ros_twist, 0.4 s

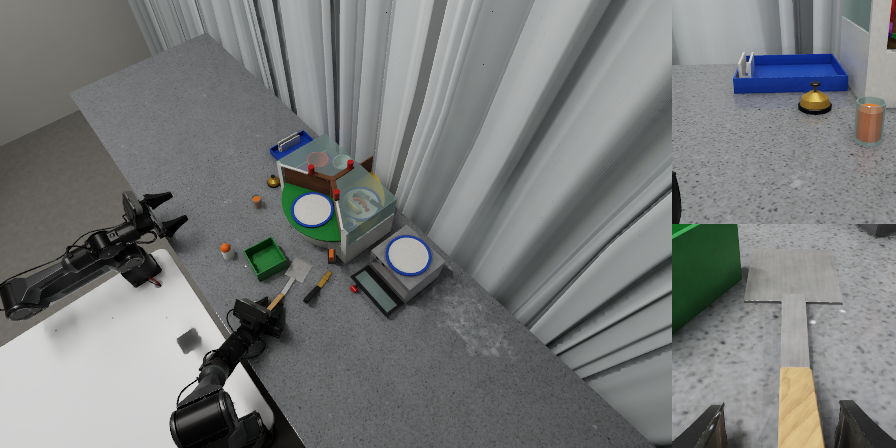R 235 -93 15, 85 36 -39, 40 -92 3, 41. L 177 312 93, 100 -5 -6, -5 -100 0, 100. Camera 111 -516 1065, 34 41 -84, 77 -64 0

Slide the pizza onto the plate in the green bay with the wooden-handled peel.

right_twist: {linear: {x: -0.001, y: 0.001, z: 0.000}, angular: {x: 0.00, y: 0.01, z: 0.01}}
right_gripper: {position: 0.000}
left_twist: {linear: {x: 0.000, y: 0.000, z: 0.000}, angular: {x: 0.00, y: 0.00, z: 0.00}}
left_gripper: {position: 0.100}
